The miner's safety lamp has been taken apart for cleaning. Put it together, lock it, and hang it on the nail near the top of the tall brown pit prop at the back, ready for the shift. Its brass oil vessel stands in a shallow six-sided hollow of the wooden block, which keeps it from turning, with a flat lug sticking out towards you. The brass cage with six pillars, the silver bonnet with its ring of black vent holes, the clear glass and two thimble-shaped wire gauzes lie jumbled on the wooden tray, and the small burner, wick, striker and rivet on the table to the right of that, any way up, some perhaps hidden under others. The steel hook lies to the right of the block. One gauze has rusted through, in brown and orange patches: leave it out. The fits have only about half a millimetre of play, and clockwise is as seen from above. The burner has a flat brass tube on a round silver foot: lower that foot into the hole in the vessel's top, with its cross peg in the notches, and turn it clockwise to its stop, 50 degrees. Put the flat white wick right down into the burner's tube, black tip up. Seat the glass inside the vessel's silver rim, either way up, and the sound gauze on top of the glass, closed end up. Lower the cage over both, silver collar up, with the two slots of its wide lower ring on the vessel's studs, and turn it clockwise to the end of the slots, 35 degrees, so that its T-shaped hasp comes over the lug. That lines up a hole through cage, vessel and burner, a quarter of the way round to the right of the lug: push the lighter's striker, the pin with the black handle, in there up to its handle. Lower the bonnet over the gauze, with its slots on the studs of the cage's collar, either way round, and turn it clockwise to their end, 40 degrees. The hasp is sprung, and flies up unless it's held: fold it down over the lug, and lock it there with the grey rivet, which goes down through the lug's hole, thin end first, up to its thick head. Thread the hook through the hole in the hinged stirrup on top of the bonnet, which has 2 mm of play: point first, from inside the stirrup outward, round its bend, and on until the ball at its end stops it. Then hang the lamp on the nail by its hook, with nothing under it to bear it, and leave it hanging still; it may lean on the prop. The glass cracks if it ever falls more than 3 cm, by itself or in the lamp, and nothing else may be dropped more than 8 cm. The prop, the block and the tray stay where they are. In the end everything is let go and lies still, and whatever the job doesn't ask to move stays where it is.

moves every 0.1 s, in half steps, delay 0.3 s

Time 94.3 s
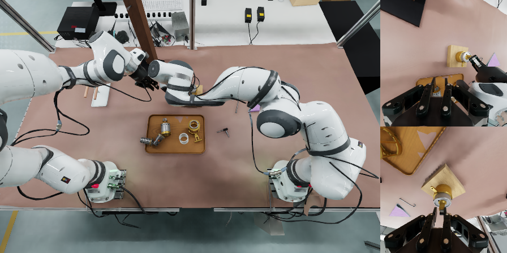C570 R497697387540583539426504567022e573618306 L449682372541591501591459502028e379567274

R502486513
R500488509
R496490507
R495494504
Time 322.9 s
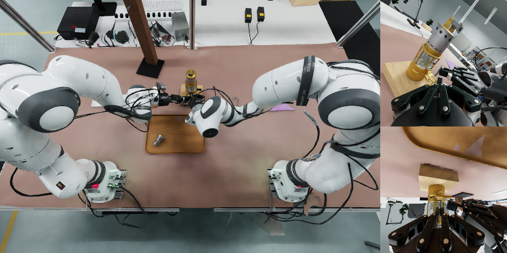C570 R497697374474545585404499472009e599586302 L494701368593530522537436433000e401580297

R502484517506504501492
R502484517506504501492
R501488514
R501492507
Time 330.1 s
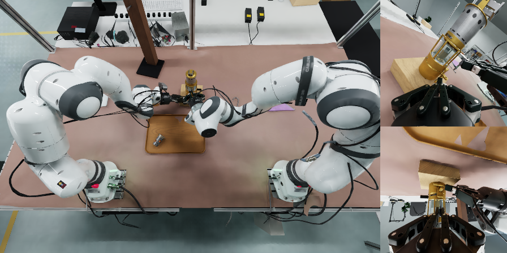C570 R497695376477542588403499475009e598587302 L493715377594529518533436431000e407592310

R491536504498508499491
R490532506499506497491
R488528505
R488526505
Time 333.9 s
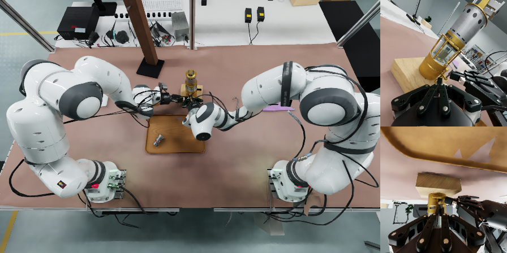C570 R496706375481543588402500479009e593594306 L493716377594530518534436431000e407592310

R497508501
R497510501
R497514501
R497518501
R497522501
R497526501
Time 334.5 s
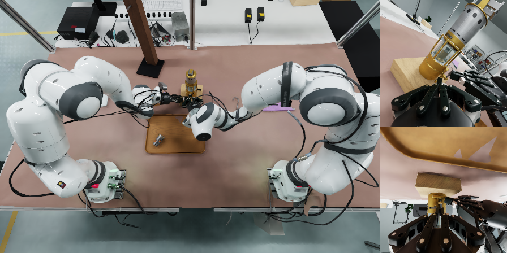C570 R496706375481543588402500479009e593594306 L493716377594530518534436431000e407592310

R497524501
R497522501
R497516501
R497514501
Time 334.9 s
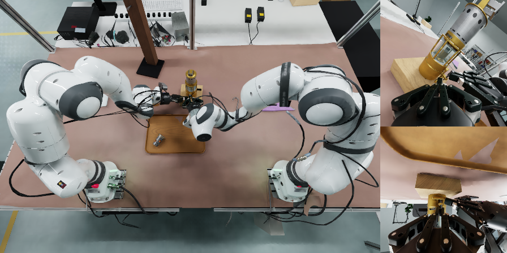C570 R496708375480542589402500478009e592595307 L493716377594530518534436431000e407592310

R497512501
R497512501
R497512501
R497510501
R497506501
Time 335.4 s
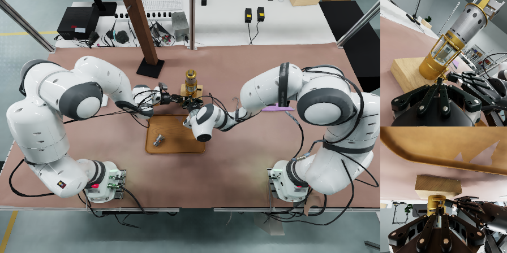C570 R496709375480542588402500478009e592596307 L493716377594530518534436431000e407592310

hold
hold
hold
hold
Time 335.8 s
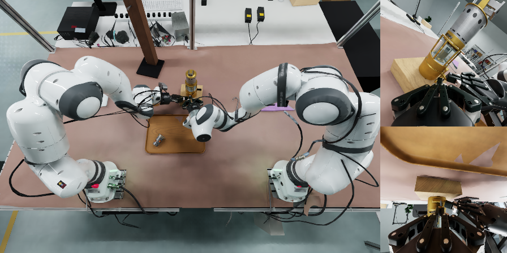C570 R496710375480542588402500478009e592596307 L493716377594530518534436431000e407592310

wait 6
R497502501497502501514
R497502501497502501512
R497502501497502501512
R503504499
R509506496
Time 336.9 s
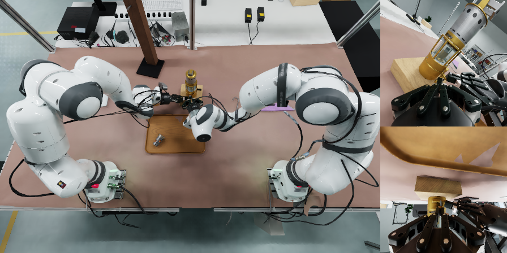C570 R496710376480542588402500478019e591596307 L493716377594530518534436431000e407592310

R510504494
R510504494
R510504494
R510504494
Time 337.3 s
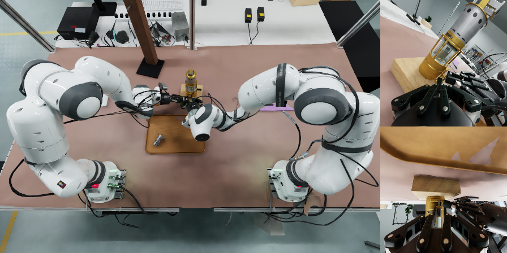C570 R495710376480542589402499479021e591597308 L493716377594530518534436431000e407592310

R510502494
R510504494
R512490482499500497500
R516476472
R514456467
R514438462 L499498497
R515440474505498498500 L499498497
R514448487508498498500 L498498495
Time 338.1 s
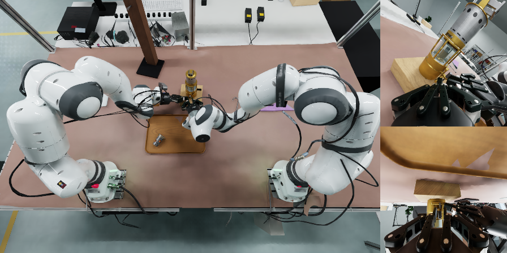C570 R495711373481545587402499479021e591596307 L493716377594530518534436431000e407592310

R514462499508498498500 L498498492
R512472502505500498500 L496498486
R509476505 L491498483
R508476507 L486496481
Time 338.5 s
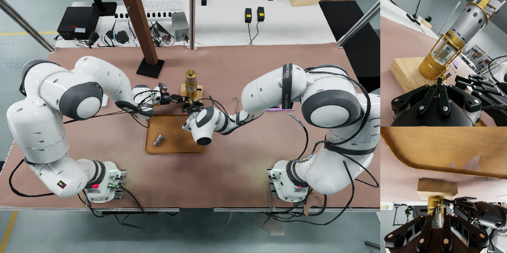C570 R496707369480545587402499478021e593593305 L493716377594530518534436431000e407592310

R506476506 L475492484
R505480503 L467486486
R504488500 L450476491
R503494499 L438468496
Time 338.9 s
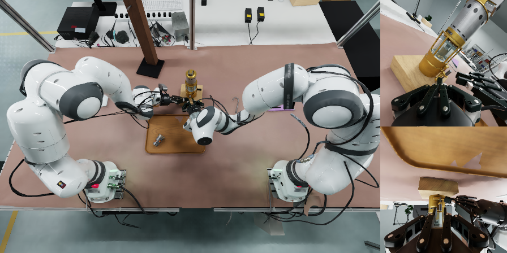C570 R497706369480544588402499478021e593592304 L492717375594531518534435432000e407592310

L444436494491502491514
L455408491479504484514
R497504501 L470412488479504484512
R497504501 L486402488473504483514
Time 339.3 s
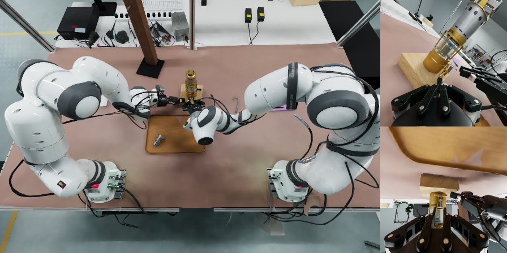C570 R497703370480543588402500478021e594591303 L487718375593531518535435432001e405591309

R497504501 L498396483468506480513
R497504501 L503412481473506483514
R497504501 L507408483470506484516
R497504501 L509404484467506482514
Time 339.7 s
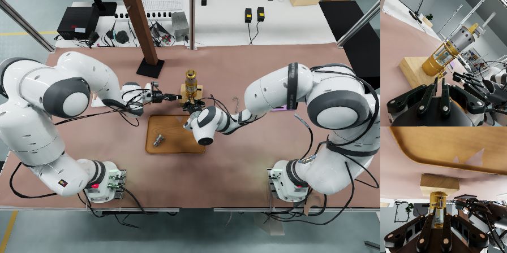C570 R498703369480542588402500478021e594590303 L483708375595527513529426439019e400586307

R497504501 L509416484470506484513
R497504501 L511408488469508485514
R497504501 L515402490466510483514
R497504501 L514416492471508486512
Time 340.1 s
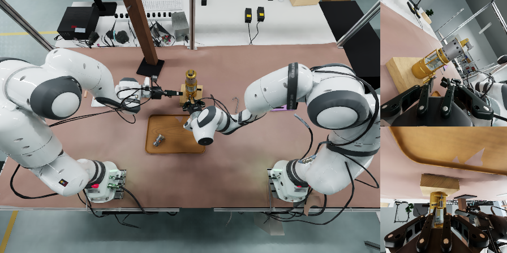C570 R498703369480542588402500478021e594590303 L485695374598520507521414453041e397583304

R497504501 L516410495469510485513
R497504501 L520406497467510486513
R497504501 L517420498472510489512
R497504501 L520418502472510489500
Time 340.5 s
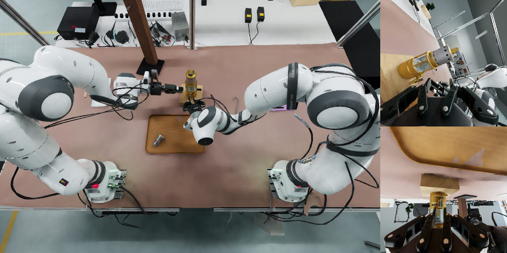C570 R498703369480543588402500478021e594590303 L487685373599515501514408465056e394580302

L522422501474510490500
L522424501474510490500
L515440502482510492500
L516450504483510493500
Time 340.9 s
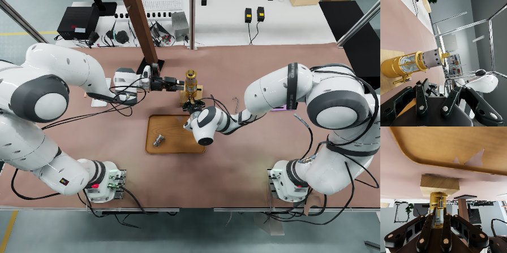C570 R498704369481543588402500478021e594591303 L491674373600508495507402480068e393579301

L515456506485508494500
L517462507485508494500
L516466509487508495500
L514472508487508495500
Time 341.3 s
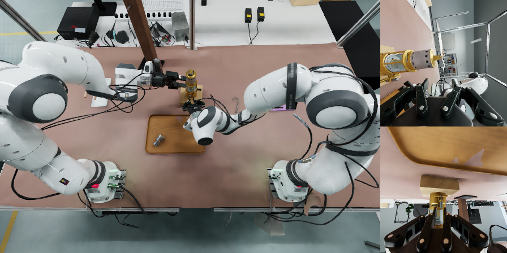C570 R497704369481543588402500479021e594591303 L494668373600505491504401489068e393579300

L513476510489506496500
L513478510490506494500
L513480510490508494500
L510484510491506495500
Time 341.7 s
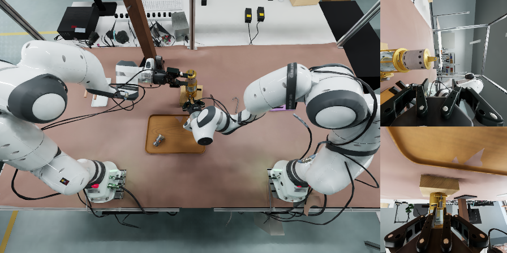C570 R497704370481543588402500479021e594591303 L496664374599503489502400496068e393579300

L506488510495506497500
L504492509497504498500
L503492506
L502492505
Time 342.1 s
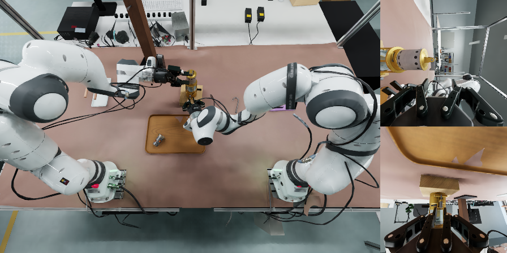C570 R497704370481543588402500479021e594591303 L497662374599501488501400499068e393579301

L502494505
L502494505
L500496504
hold
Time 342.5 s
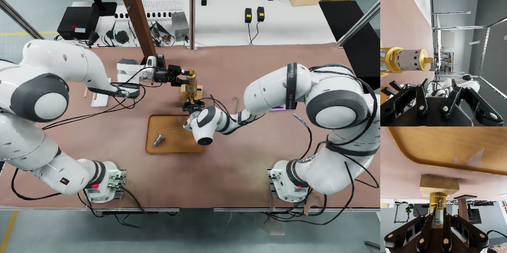C570 R497704370481543588402500479021e594591303 L498661374599501487501400500068e393580301

hold
hold
hold
R501476494
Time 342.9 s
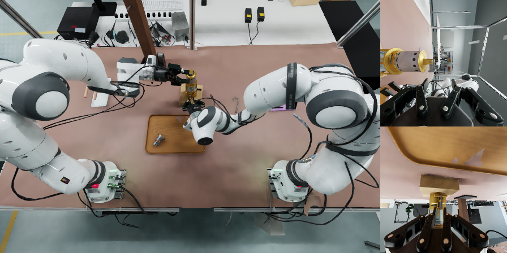C570 R497704370481543588402500479021e594591303 L498661375599500486500400501068e393580302

R502454488
R505432482
R511412481
R515424485
R517448489
R521474491
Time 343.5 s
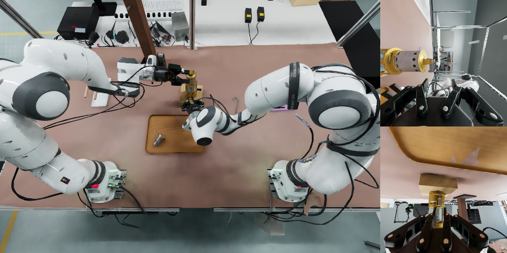C570 R496699368481543588402500479021e595589302 L498661375599500486500400501068e393580302

R521490491
R518496492
R516494493
R513490493
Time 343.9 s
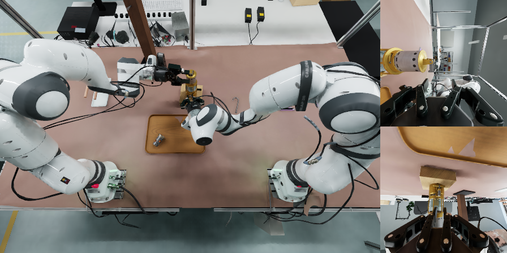C570 R496693368481542589402500479021e597586299 L498661375599500486500400501068e393580302

R511488497
R506488497
R503494499
hold
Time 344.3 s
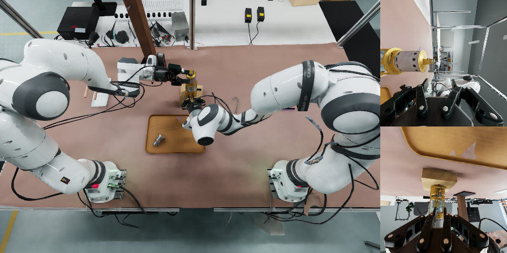C570 R497694367481543588402500479021e598585299 L498661375599500486500400501068e393580302

R499504502
R498506503
R496506503
R496504500
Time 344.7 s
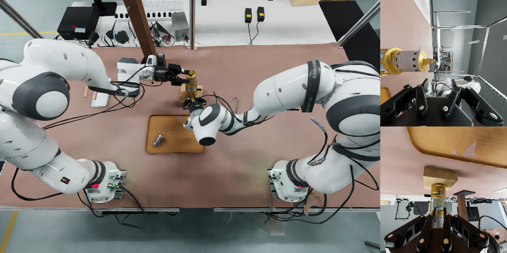C570 R498692366480543588402500478021e599584297 L498661375599500486500400501068e393580302

R496504500
R494504499
R494504499
R494504499
R499506502e496504503
R510508506497508505500e499502502
R529514514492516510500e502500501
R553520520488528514500e505496498
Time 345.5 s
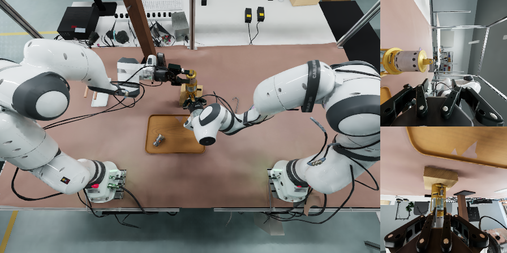C570 R498692366480543588402500478021e599584297 L498661375599500486500400501068e393580302

R573524525483538518500e509492496
R595526527480548523500e515488490
R611522527479556530500e519482486
R625518526480566537500e525476480
